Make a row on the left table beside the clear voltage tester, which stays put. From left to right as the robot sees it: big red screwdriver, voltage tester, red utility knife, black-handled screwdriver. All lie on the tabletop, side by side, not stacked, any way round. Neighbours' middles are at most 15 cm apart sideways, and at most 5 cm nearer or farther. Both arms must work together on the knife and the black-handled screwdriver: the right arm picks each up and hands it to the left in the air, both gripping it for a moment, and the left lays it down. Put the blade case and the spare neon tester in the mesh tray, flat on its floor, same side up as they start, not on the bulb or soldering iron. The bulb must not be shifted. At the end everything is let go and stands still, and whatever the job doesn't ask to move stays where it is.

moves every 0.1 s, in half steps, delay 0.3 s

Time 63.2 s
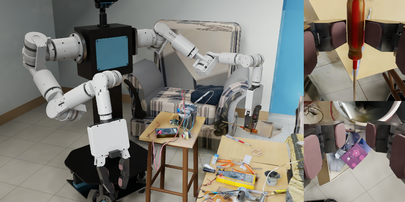C520 R457697535512597479414500449046e387634597 L646712708500600500434500425023e587613763 E500539

hold
hold
hold
L506522505
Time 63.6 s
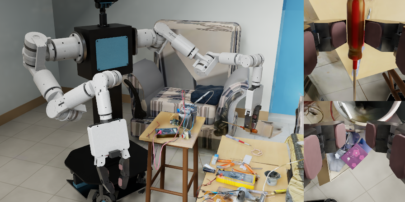C520 R457697535512597479414500449046e387634597 L646712708500600500434500425023e587614763 E500539

L512544510
L513554516
L513556516
L510548510
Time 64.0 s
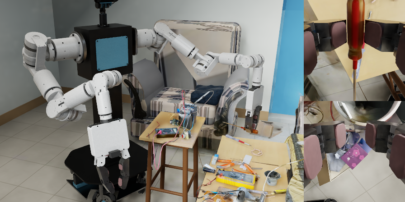C520 R457697535512597479414500449046e387634597 L648716708500600499434500425023e587614763 E500539

L506540505e495494478
L506536499e495492475
L501532496
L501528496
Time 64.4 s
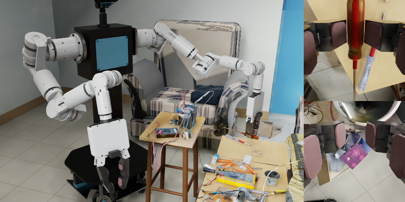C520 R458697535513597479414500449046e387634597 L651727711500600500434500425023e586615761 E500539

L503526497
L501514498
hold
L500500500 B500500500
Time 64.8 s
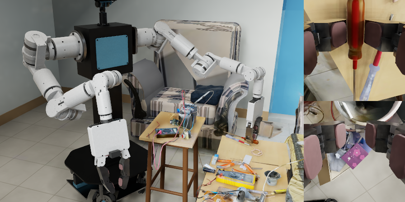C520 R458697536513597479414500449045e386633598 L651734710500600500434500425022e585613758 E500539

hold
hold
hold
hold
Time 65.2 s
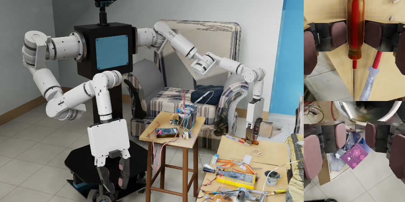C520 R458697536513597479414500449045e386633598 L651734709500600500434500425023e585613757 E500539

hold
hold
hold
hold
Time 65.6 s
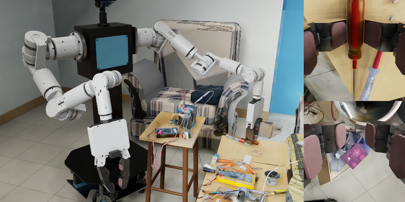C520 R458697536513597479414500449045e386633598 L651734709500600500434500425023e585613757 E500539

hold
hold
hold
hold
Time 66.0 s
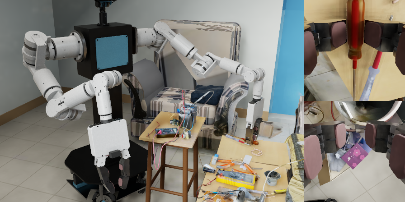C520 R458697536513597479414500449044e386633598 L651734709500600500434500425023e585613757 E500539

hold
hold
hold
hold
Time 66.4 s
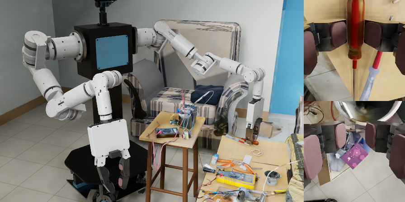C520 R458697536513597479414500449044e386633598 L651734709500600500434500425023e585613757 E500539

hold
hold
hold
hold
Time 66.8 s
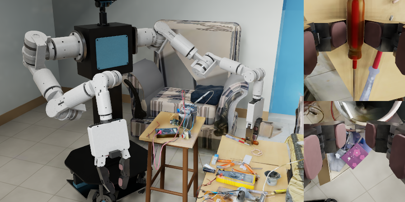C520 R458697536513597479414500449043e386633598 L651734709500600500434500425023e585613757 E500539

hold
hold
hold
hold
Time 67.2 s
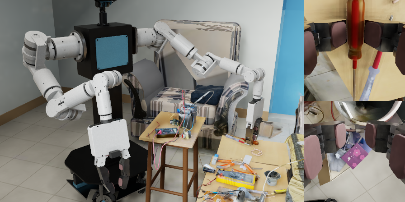C520 R458697536513597479414500449042e386633598 L651734710500600500434500425023e585613757 E500539

hold
hold
hold
hold
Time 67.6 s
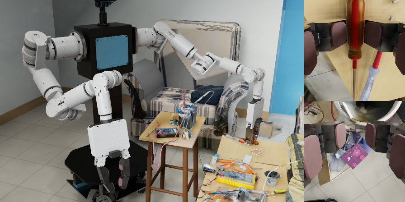C520 R458697536513597479414500449042e386633598 L651734710500600500434500425023e585613757 E500539

hold
hold
hold
hold
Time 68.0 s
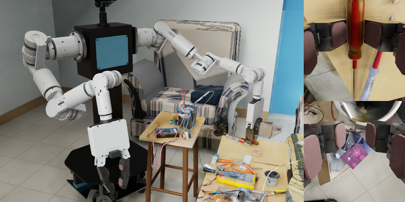C520 R458697536513597479414500449042e386633598 L651734710500600500434500425023e585613757 E500539

L500498500500500500512
L500498500500500500512
L500496500500500500514
L500494500500500500510
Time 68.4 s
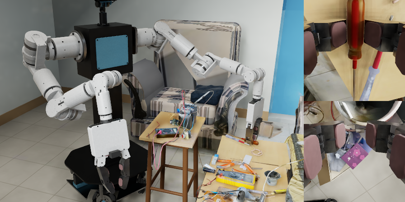C520 R458697536513597479414500449041e386633598 L651734709500600500434500425031e585613757 E500539

L500494500
L500494500
L500494500
Le501492493
